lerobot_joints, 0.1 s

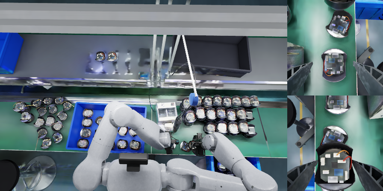R joints -69 26 21 -125 17 0 37, 155 -367 76, 0 21 -98, 100 0 0, 64. L joints 164 110 -144 -105 -126 20 22, 164 -213 68, 1 -36 -93, -100 -4 0, 80. Camera 71 -45 1254, 35 2 -94, 2 -100 -1
{"right_j1.pos": -69.3, "right_j2.pos": 26.4, "right_j3.pos": 20.5, "right_j4.pos": -124.9, "right_j5.pos": 17.0, "right_j6.pos": 0.0, "right_j7.pos": 37.1, "right_grip.pos": 78, "left_j1.pos": 163.7, "left_j2.pos": 110.2, "left_j3.pos": -144.0, "left_j4.pos": -105.2, "left_j5.pos": -126.1, "left_j6.pos": 20.3, "left_j7.pos": 22.4, "left_grip.pos": 97}

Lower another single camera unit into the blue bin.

{"right_j1.pos": -69.3, "right_j2.pos": 26.4, "right_j3.pos": 20.5, "right_j4.pos": -124.9, "right_j5.pos": 17.0, "right_j6.pos": 0.0, "right_j7.pos": 37.1, "right_grip.pos": 61, "left_j1.pos": 164.0, "left_j2.pos": 110.6, "left_j3.pos": -143.9, "left_j4.pos": -104.9, "left_j5.pos": -126.1, "left_j6.pos": 20.3, "left_j7.pos": 22.6, "left_grip.pos": 97}
